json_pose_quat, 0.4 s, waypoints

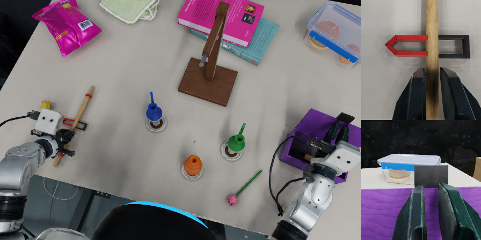R 383 -313 129, 97 -21 14, -21 -98 -3, 9. L 234 343 15, 65 -2 -76, -3 -100 -1, 11. Camera 88 -9 693, 36 9 -93, 25 -97 0
{"right": {"position": [0.383, -0.313, 0.129], "rotation": [0.070, 0.650, -0.081, 0.752], "gripper": 0.009}, "left": {"position": [0.234, 0.343, 0.015], "rotation": [0.003, 0.938, -0.016, 0.346], "gripper": 0.011}}

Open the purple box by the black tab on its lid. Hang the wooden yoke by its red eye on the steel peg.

{"right": {"position": [0.386, -0.313, 0.133], "rotation": [0.070, 0.647, -0.077, 0.756]}, "left": {"position": [0.233, 0.342, 0.014], "rotation": [0.006, 0.940, -0.015, 0.342], "gripper": 0.000}}
